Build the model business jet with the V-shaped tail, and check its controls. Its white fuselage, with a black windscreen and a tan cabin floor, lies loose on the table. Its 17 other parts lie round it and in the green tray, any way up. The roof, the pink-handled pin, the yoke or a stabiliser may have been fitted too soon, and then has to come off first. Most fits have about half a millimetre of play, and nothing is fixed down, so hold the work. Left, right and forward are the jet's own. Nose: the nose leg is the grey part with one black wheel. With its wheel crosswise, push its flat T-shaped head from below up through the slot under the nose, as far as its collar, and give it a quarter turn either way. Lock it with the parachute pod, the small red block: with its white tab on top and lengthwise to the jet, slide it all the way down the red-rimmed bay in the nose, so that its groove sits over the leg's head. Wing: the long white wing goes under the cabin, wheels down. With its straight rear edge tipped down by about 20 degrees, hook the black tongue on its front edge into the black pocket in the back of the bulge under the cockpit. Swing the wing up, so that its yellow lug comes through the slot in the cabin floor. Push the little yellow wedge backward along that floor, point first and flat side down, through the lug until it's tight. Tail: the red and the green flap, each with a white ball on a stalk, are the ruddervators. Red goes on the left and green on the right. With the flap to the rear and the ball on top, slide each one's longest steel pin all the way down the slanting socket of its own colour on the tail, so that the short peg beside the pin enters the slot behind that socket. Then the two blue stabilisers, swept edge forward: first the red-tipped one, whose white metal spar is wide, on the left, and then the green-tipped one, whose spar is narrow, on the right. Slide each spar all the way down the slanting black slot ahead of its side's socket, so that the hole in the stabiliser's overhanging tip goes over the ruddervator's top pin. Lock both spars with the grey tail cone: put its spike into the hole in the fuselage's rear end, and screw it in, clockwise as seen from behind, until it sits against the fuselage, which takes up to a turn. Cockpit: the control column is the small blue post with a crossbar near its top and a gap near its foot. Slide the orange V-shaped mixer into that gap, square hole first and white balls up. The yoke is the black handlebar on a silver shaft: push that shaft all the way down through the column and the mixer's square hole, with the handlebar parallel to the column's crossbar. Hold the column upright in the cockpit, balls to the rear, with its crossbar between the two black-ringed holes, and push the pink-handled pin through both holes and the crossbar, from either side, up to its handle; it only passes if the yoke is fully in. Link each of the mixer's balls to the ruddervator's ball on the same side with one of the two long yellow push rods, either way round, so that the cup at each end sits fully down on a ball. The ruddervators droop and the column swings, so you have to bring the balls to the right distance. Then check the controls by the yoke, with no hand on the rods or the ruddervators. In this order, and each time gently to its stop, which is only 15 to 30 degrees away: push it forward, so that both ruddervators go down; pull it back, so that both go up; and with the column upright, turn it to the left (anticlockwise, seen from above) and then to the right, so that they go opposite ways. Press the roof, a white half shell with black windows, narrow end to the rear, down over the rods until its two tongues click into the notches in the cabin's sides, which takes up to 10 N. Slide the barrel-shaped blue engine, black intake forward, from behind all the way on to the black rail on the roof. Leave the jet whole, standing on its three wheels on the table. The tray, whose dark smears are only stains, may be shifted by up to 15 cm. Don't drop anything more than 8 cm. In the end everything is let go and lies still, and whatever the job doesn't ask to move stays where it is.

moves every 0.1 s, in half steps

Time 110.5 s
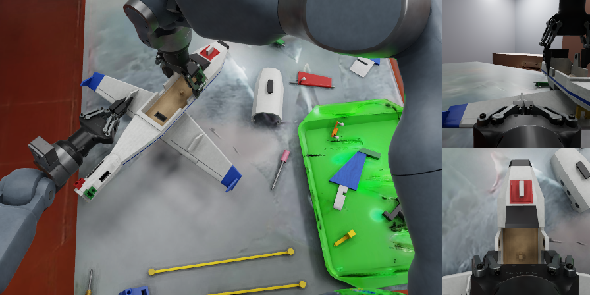C565 R475695374502600503580500440072e539579323 L445704373560511579579502439004e393651234

L501494503
L501494503
L501494503
L501494503
L501494503
L501494503
L499496502
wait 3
L504496500
L507494500
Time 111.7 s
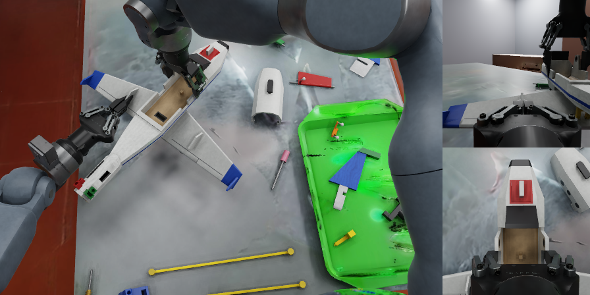C565 R475695374502600503580500440072e539579323 L446703373560510579579502439004e393651234

L506496499
hold
hold
hold
hold
L498502499
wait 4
L504502505
L508500510
L510500514
